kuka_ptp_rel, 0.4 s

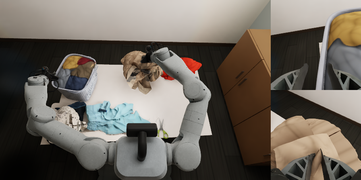R joints -157 72 138 -58 119 28 11, 694 -33 332, 59 44 -68, 60 -80 0, 13. L joints 154 27 -113 -49 -105 6 -23, 586 627 268, 81 9 -58, -2 -98 -17, 33. Camera -121 36 1251, 50 -1 -87, 1 -100 2

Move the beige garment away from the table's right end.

R: PTP_REL {A1 -7.53, A2 1.20, A3 -0.97, A4 2.31, A5 -2.00, A6 -7.37, A7 0.16}
R: GRIP(0.0)
L: GRIP(33.2)
